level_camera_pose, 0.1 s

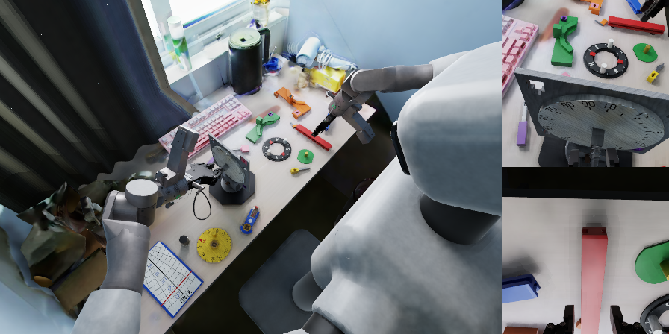R 251 736 604, -20 96 18, -68 0 -73, 34. L -99 632 380, 51 57 65, 83 -11 -55, 25. Camera 798, 0 85 52, 100 0 0
R563684401480596518432500427034 L475658345551557565583489445025

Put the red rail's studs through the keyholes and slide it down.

R563686401481596518432500427035 L475658345551557565583489445026
